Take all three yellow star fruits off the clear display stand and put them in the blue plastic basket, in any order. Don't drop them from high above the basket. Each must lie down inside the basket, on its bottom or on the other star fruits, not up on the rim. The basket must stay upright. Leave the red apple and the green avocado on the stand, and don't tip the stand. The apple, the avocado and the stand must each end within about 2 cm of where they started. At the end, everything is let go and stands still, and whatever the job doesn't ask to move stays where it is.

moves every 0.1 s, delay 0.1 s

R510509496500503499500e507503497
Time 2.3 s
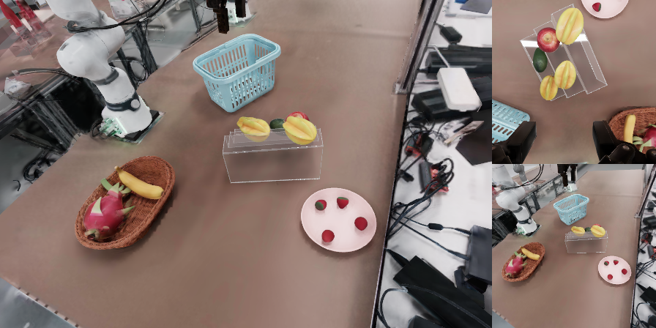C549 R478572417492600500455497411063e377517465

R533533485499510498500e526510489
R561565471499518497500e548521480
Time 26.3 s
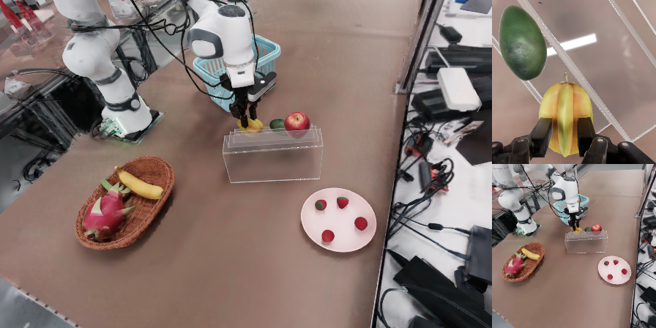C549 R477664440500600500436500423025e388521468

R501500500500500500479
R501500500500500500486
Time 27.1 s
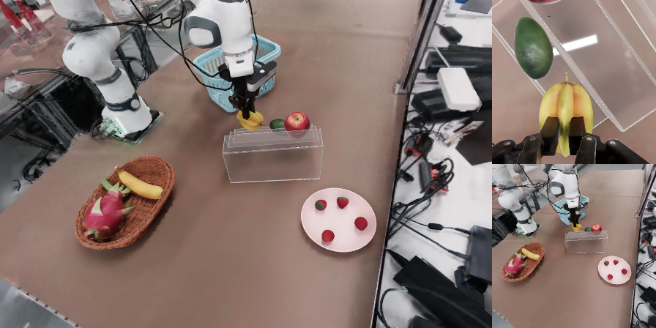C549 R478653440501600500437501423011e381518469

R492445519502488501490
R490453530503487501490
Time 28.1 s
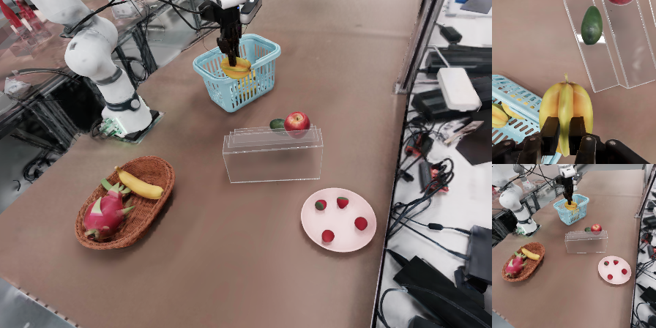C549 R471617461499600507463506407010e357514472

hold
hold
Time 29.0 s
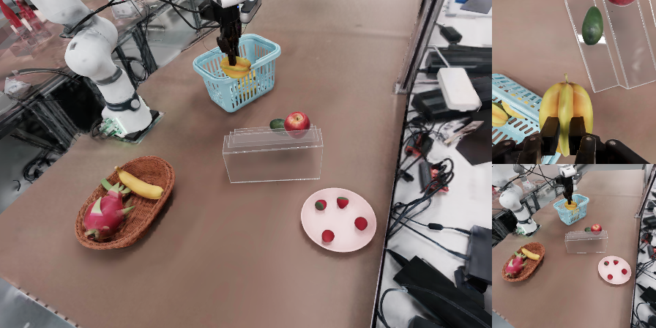C549 R471617463499600507469506405010e357514472

R494502549505477500490e498500502
R490502559506472501490e498500502
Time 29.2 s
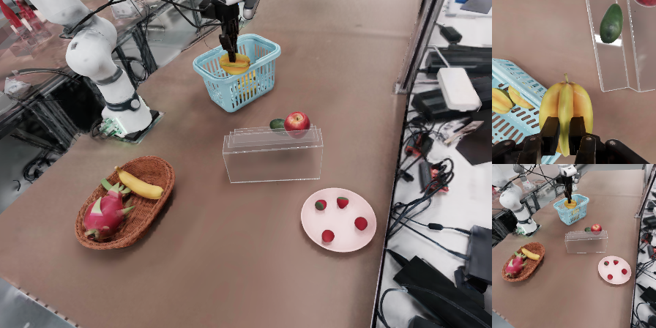C549 R470617473497599510486509401010e356514472

R486502562508469501490e498500503
R483501562508468500490e497500502
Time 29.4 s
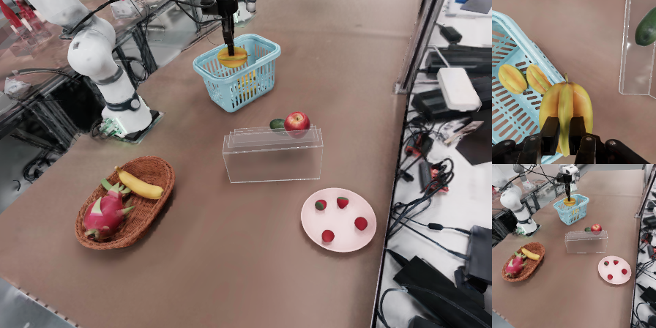C549 R467617483494599513503513401010e356514473

R479501560508468499490e496500502
R477501556508470500490e495500501
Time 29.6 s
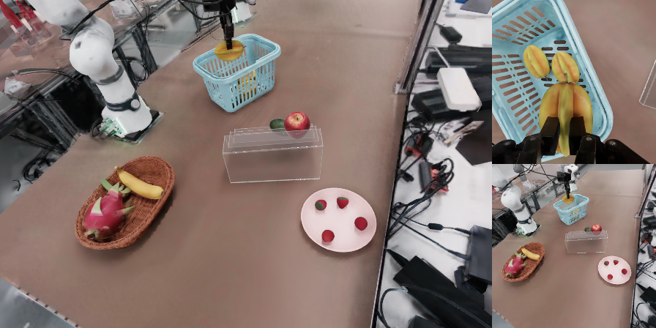C549 R463618496491598516527518406010e355514473

R479500546507475500490e498500502
R485501533505482500490e499500501
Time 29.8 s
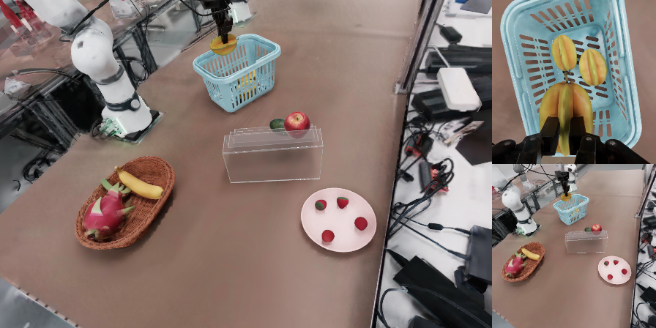C549 R458618507487597519547523415010e354514473

R490501520503489500490e499500501
R496500507502496500490e499500500
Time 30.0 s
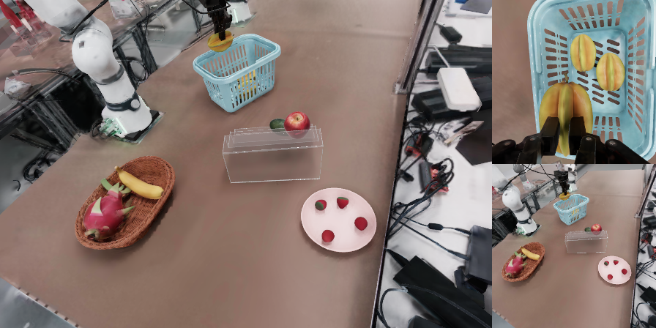C549 R455618513484597520557525422010e354514474

hold
hold
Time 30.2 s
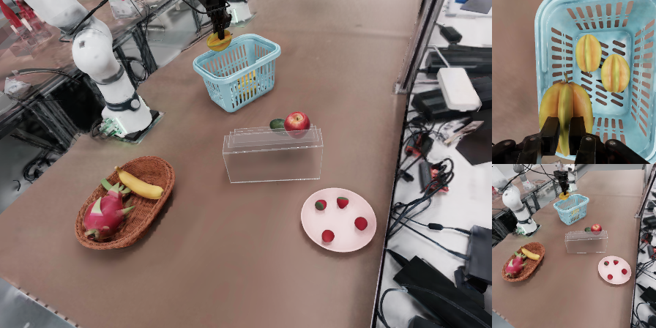C549 R455618514484597521558526423010e354514474

hold
hold
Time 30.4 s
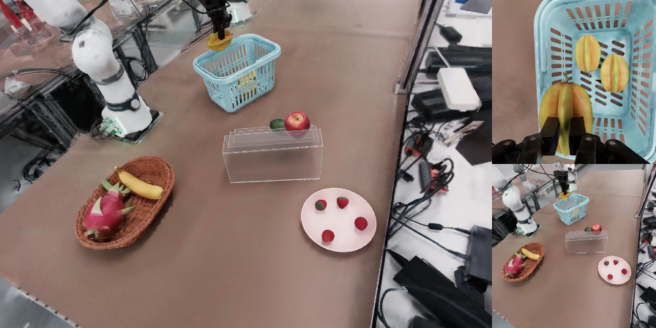C549 R455618514484597521558526423010e354514474

hold
hold
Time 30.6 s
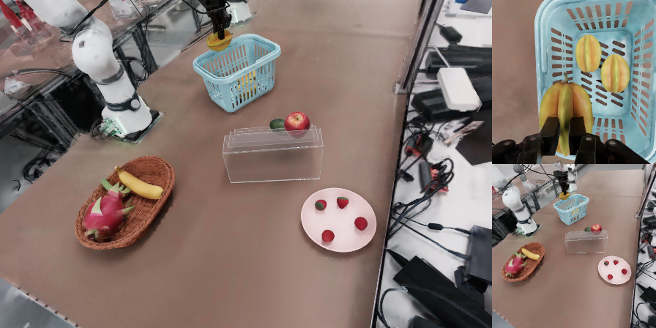C549 R455618514484596521558526423010e354514474

R499515500
R498530499
R499541499
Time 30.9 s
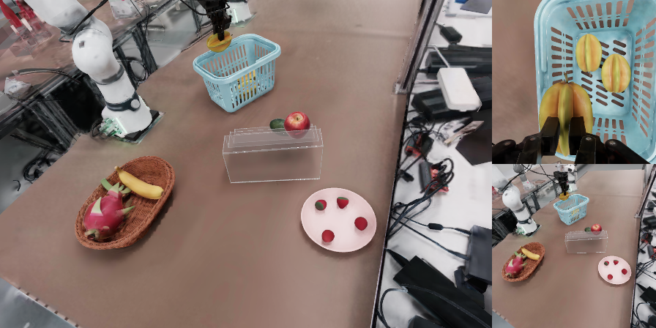C549 R454621514484596521558527423010e355514474

R501525500
R501521500
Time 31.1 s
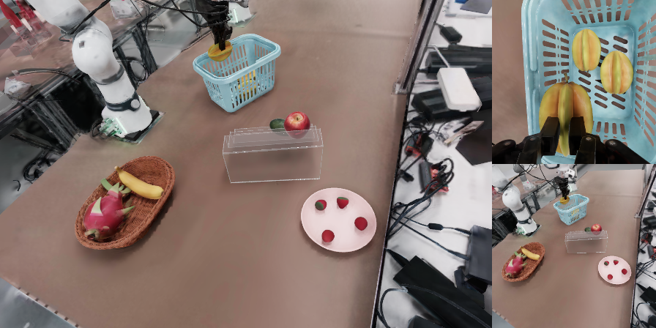C549 R454629513484596521558527423010e357514474

R499526499
R498540499
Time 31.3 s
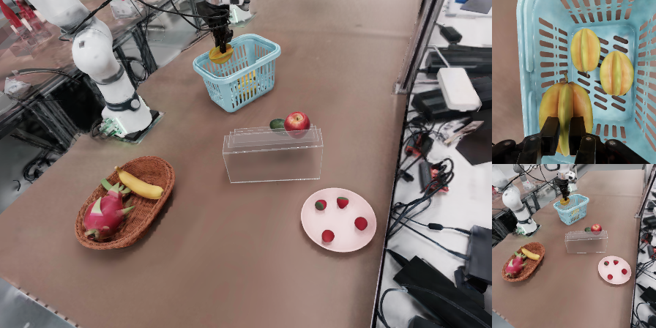C549 R453634513484596521558527423010e360514475

R501527500
R501522501
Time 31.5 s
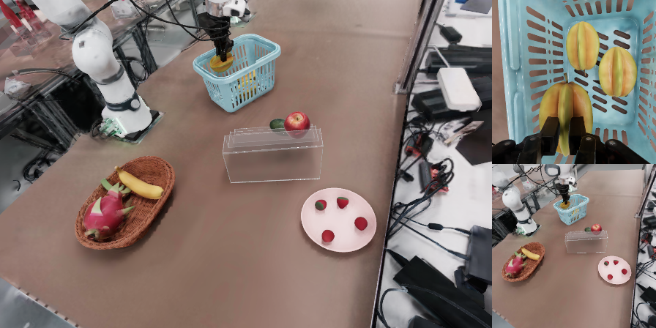C549 R453641513484596521558526423010e362514476

R499525499
R498539498
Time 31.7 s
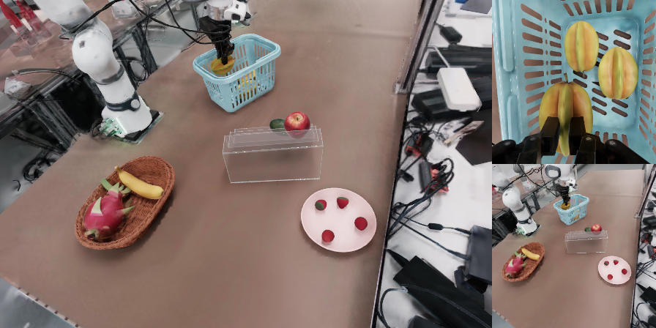C549 R453644513484596521558527423010e364514476

R501527500
R501520501
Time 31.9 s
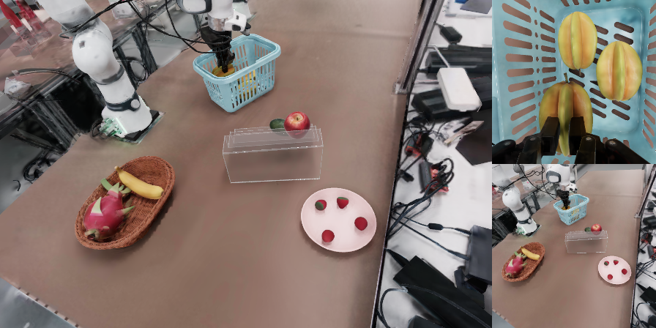C549 R452652512484596521558526423010e368515478

R500519500
R499527499
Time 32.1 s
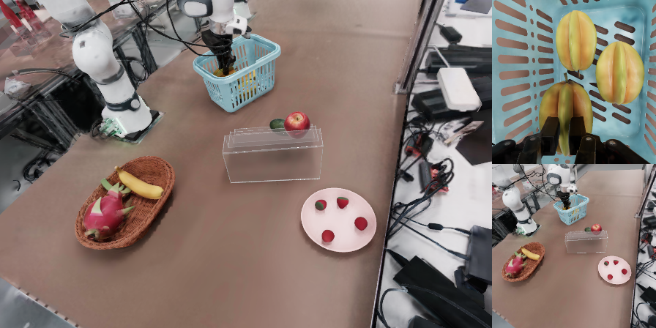C549 R452655512484596521558527423010e371515478

R501524500
R501515501
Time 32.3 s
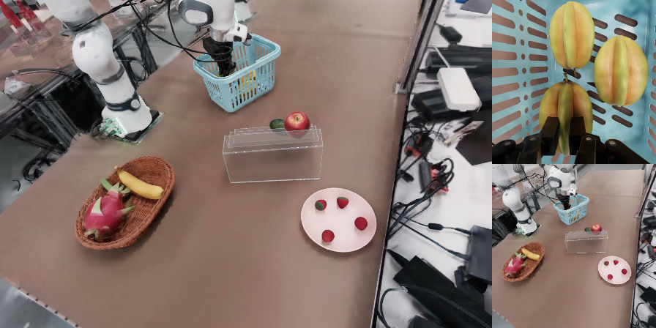C549 R452661512484596521558527423010e374516479

R500508500
R500509500
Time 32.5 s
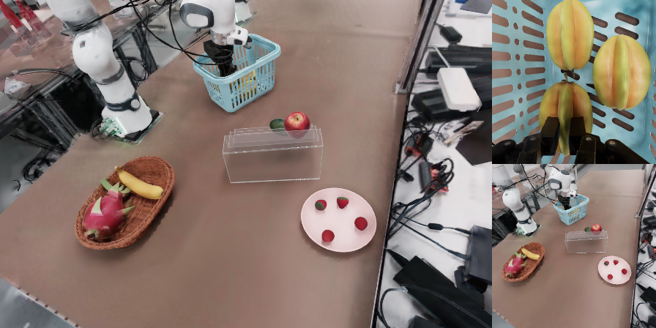C549 R452664512484596521558527423010e376517480

R501509500
R501510501
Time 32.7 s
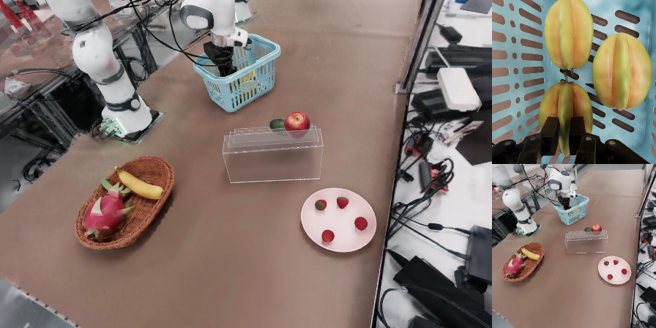C549 R452665512484596521558527423010e377517480

R501508501
R500507501
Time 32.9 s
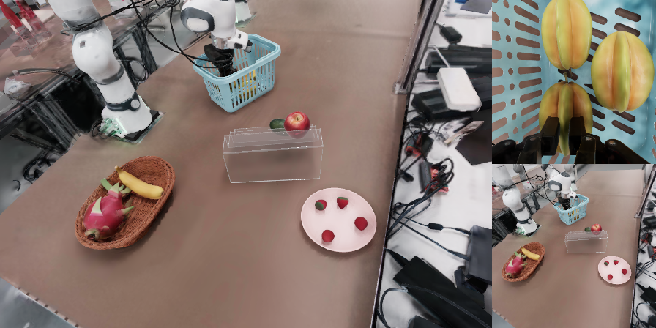C549 R452667512484596521558527423010e379517481

R500508500
R500506500
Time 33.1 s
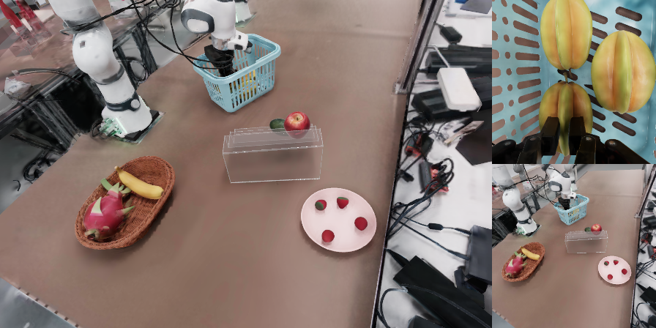C549 R452668512484596521558527423010e380518481

R501503501500500500525
R501501501500500500525
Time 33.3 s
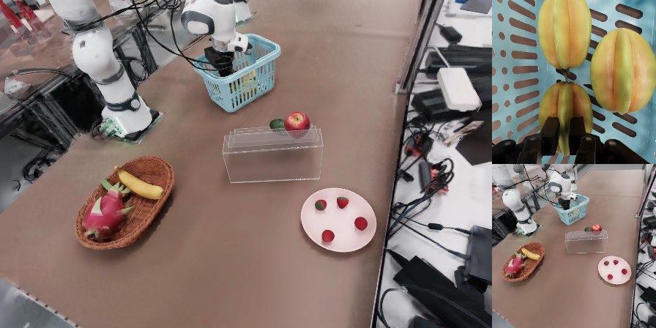C549 R451669512484596521558527423010e380518481

R501501501500500500524
R501501500500500500518
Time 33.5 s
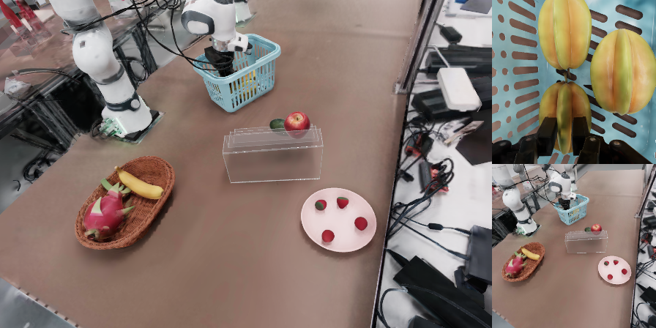C549 R452669512484596521558527423020e380518482

R501501500500500500511
R501501500500500500505
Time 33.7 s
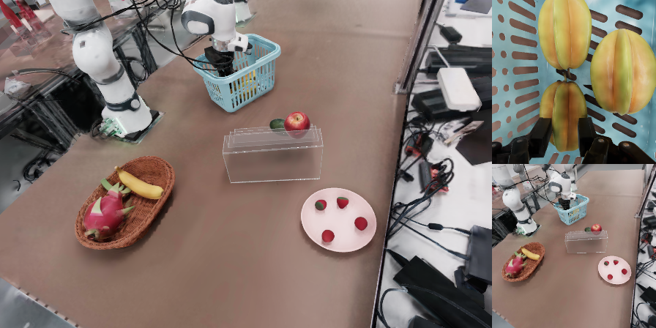C549 R452669512484596521558527423032e380518482

hold
hold
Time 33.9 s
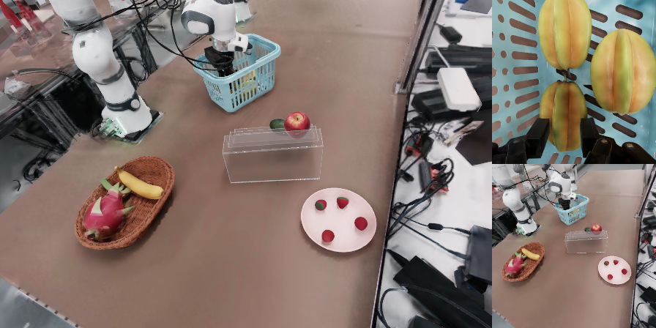C549 R452669512484596521558527423035e380518481

R502476501
R504451502
R502433502
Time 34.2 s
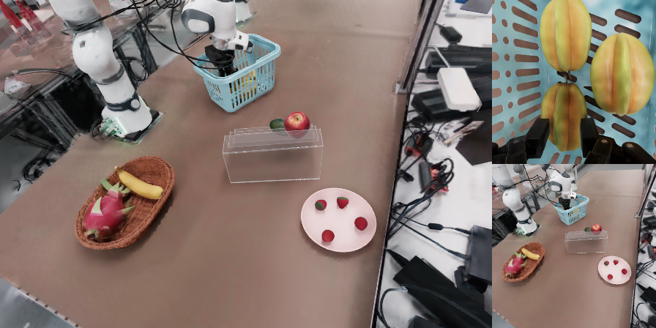C549 R453664512484596522558527423035e377517480

R500436500
R501445499499500501529
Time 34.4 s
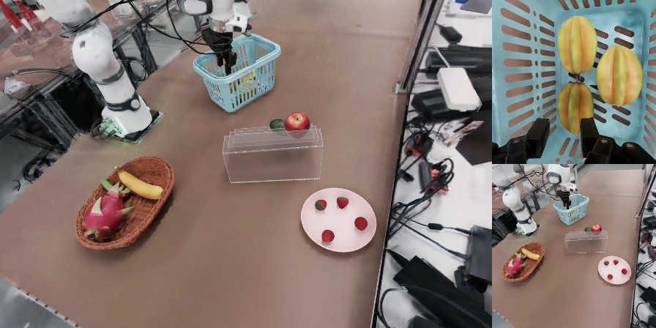C549 R453649513485596522558527423035e367515477

R503444500499500501529
R501441499493500496527
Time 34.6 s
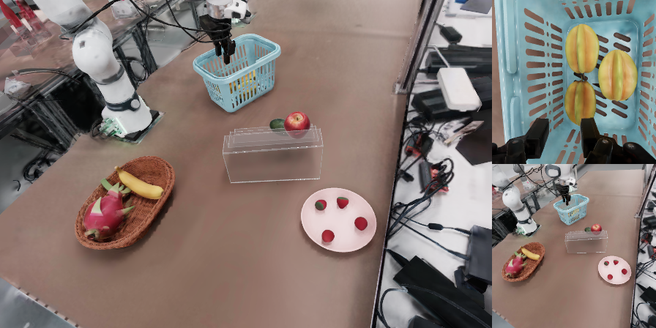C549 R454638513485596522558527423039e361514476

R500441497487500492521
R496466499490500494514
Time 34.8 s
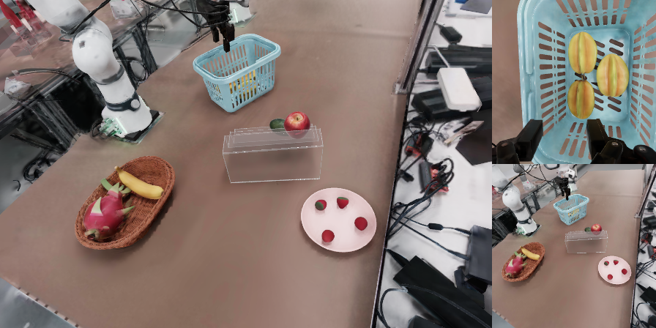C549 R455626513489598516560520422053e355514474

R497491499497501499507
R502508495
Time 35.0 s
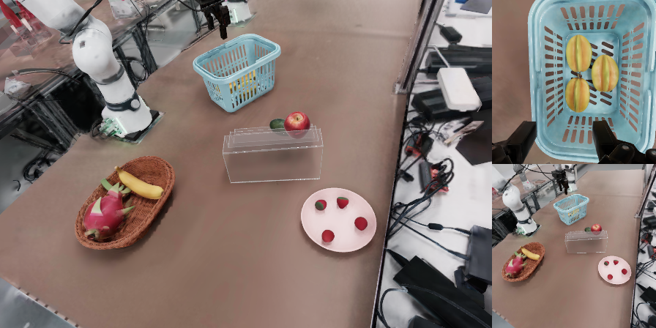C549 R454619514492599511560513421063e349514473

R502504499
R499497501
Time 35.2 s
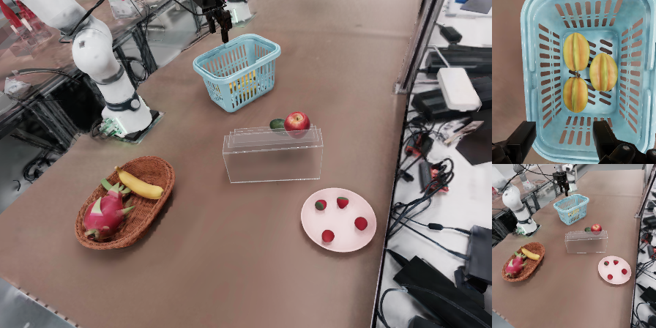C549 R455621513492599511560514421063e350514474

R498498500
hold
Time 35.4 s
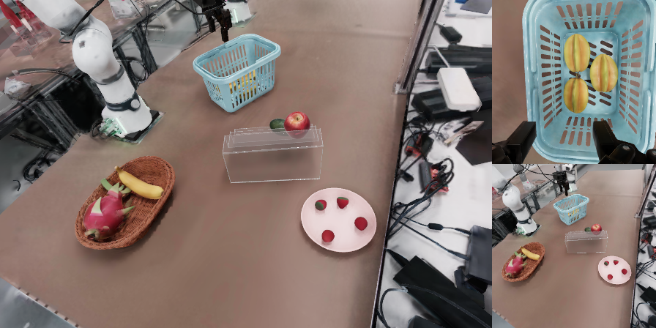C549 R455620513492599511560514421063e350514474

hold
hold
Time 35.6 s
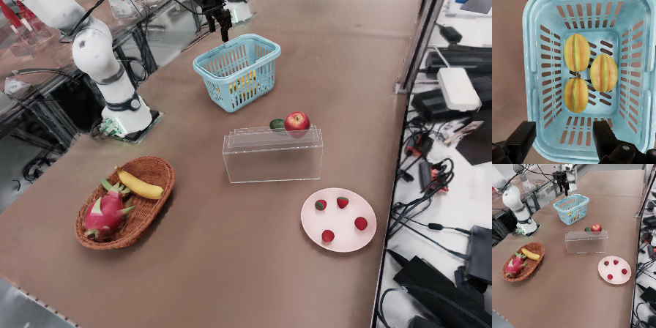C549 R455620513492599511560514421063e350514474

hold
hold
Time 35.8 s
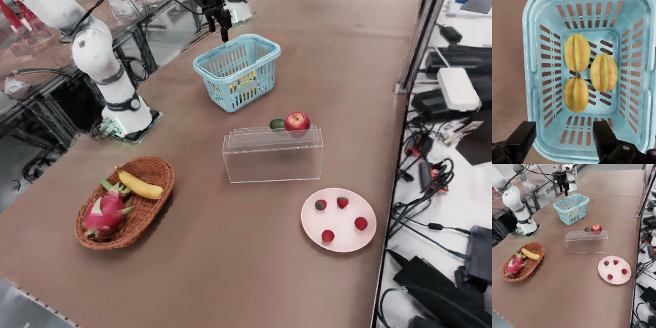C549 R455620513492599511560514421063e350514474

hold
hold
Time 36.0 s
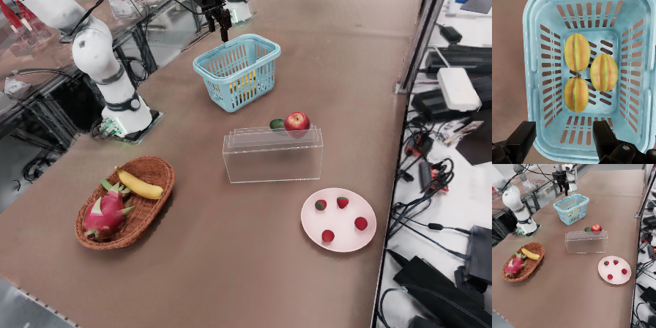C549 R454620513492599511560514421063e350514474

hold
hold
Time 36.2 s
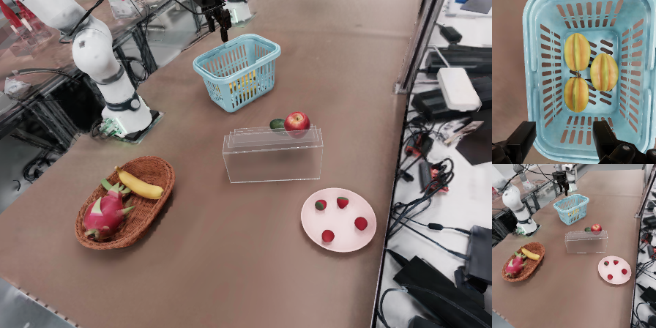C549 R454620513492599511559514421063e350514474

hold
hold
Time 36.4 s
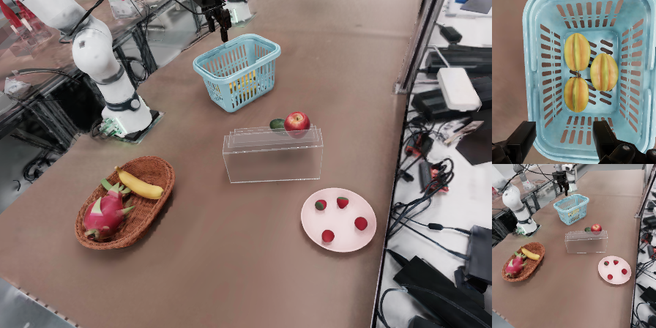C549 R454620513492599511559514421063e350514474

hold
hold
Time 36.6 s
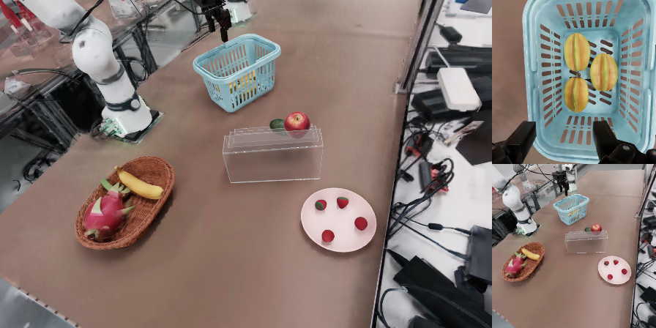C549 R454620513492599511559514421063e350514474

done
